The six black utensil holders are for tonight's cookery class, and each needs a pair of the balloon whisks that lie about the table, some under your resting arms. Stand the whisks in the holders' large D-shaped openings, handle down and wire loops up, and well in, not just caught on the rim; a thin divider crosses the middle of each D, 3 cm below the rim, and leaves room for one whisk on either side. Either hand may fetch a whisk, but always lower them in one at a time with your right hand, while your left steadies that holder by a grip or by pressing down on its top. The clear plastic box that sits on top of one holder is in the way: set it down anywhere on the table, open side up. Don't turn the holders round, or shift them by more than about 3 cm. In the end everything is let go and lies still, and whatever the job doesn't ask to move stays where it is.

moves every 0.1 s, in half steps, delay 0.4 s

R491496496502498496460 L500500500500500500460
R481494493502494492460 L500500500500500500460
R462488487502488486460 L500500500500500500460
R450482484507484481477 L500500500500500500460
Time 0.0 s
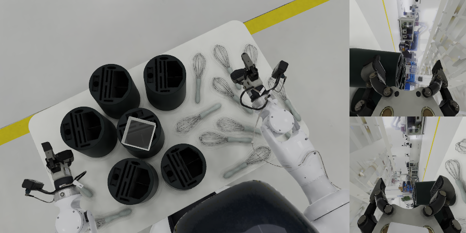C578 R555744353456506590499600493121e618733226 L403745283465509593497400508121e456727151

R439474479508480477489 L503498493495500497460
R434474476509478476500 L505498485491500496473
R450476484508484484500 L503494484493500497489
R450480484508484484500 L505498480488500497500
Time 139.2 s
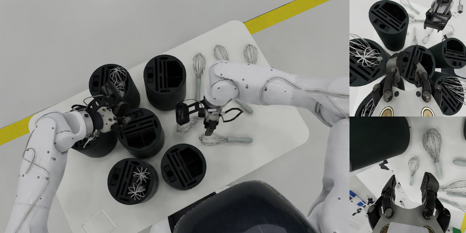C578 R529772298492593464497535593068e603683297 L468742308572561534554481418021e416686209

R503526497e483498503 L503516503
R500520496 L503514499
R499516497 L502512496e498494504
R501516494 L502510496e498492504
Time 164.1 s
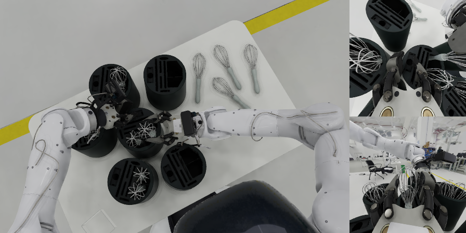C578 R478726287406469486485502599050e604706286 L469748310572561533554481418021e419688213

R502524501503500484490 L499506497
R500530500504500482490 L499506497
R502526501503500484490 L499506497
R502522501502500486490 L499506497
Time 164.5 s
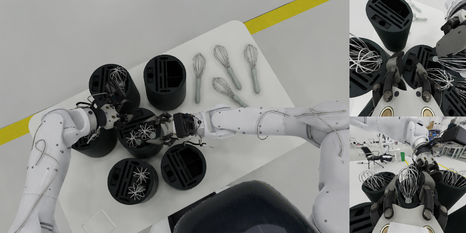C578 R477734287402488486485502599050e607704287 L469748310572561533554481418021e419688213

R502520501503500488490 L499506497
R500520500503500488490 L499506497
R502518501502502490490 L499506497
R502516501502500490490 L499506497
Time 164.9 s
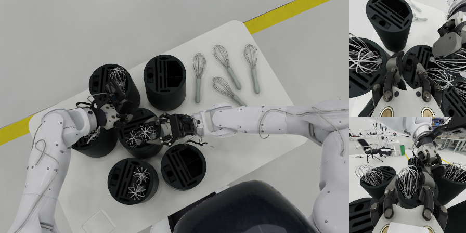C578 R477738287401499486486501599050e608702288 L469748310572561533554481418021e419688213

R503520499501500489490 L499506497
R503518499501500489490 L499506497
R503514499501500494490 L499506497
R503508499 L499506497
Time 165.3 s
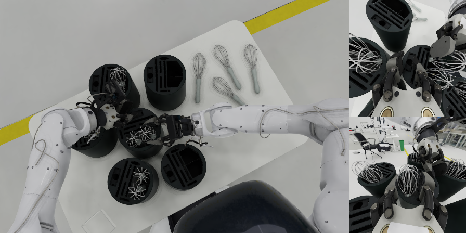C578 R476741287401506486486501599050e608701288 L469748310572561533554481418021e419688213

R502506501 L499506497
R502506501 L499506497
R502506501 L499506497
R502504501 L499506497
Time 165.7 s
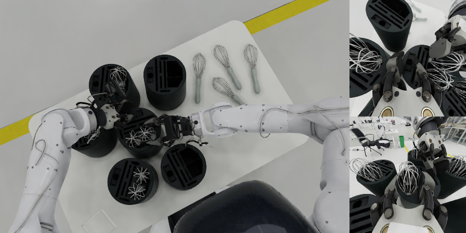C578 R476743287402510486486501599050e608701289 L469748310572561533554481418021e419688213

R502504501 L499506497
R502504501 L499506497
L499506497
R502502501501500498518 L499506497
R500502500500500500518 L499506497
R500500500500500500516 L499506497
R500500500500500500505 L499506497
L499506497
L499506497
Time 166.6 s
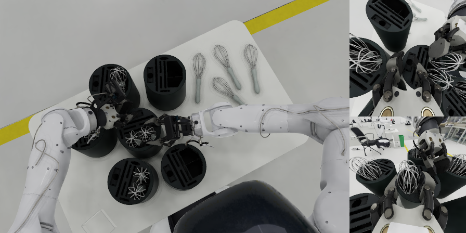C578 R477744287402511486486501599063e608701289 L469748310572561533554481418021e419688213

L499506497
R512490499 L499506497
R524482500 L499506497
R546476510 L499506497
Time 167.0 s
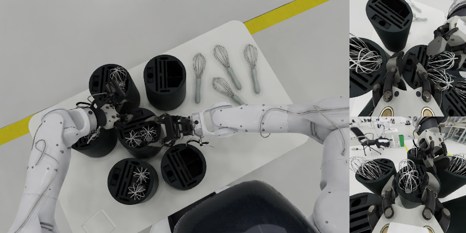C578 R477744288402511486486501599067e609700288 L469748310572561533554481418021e419688213

R560472519501502498500 L499506497
R544480518 L499506497
R544490525499508493500 L499506497
R553496533496514489500 L499506497
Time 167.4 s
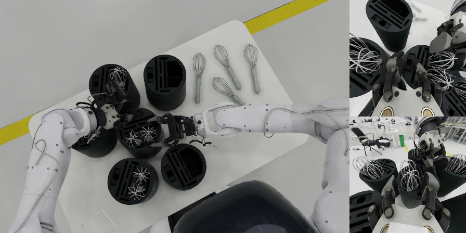C578 R481741287402511485485501599067e612698288 L469748310572561533554481418021e419688213

R566498544497516488500 L499506497e497488503
R546498530498510490500 L499506497e496486505
R539502534498512490500 L497506497
R545510541496518485500 L497506497
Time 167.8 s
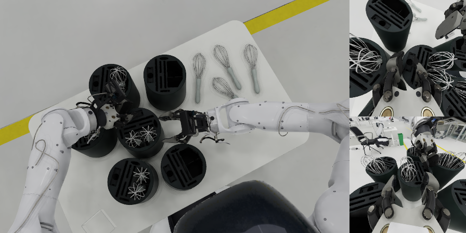C578 R491739292402515490491503600067e621693286 L469748310572561533554481418021e419688213

R553514551497520483500 L496506498
R552514550497520483500 L494494495
R550518554497524483500e531490477 L490482493
R543516546498520486500e525494479 L491474496
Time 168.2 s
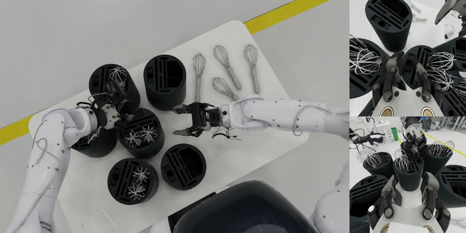C578 R501741299403525500501506600067e629689282 L469748310573560533554481418021e419686213

R543520544495520487500 L499464513502496501500
R546524548496524485500 L503462526502492501500
R540522543498522486500 L505464527502494501500
R538522542496520485500 L514468537500490500500e504478520
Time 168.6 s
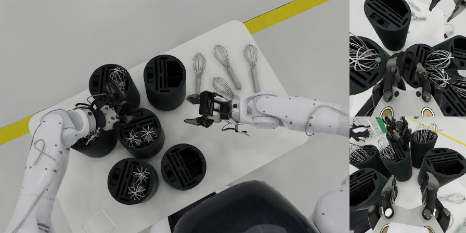C578 R510745309408536513517508598067e635686279 L468746309572561532554480418021e418685213

R542524548496524485500 L520468551500486500500e510480527
R538518546499522488500 L519472544501488503500
R539522544497522488500 L520480551502486501500
R543526551496524485500 L529482562500482500500
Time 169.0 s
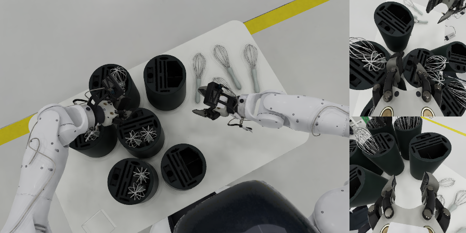C578 R519750318415547525533508594067e638684277 L469741314569562537559480422021e418682214

R536522545499520488500 L529484557500484500500
R534520545499522488500 L529486557503484499500
R539526549498526486500 L527492565503480499500
R533522544499522488500 L530492558501484498500
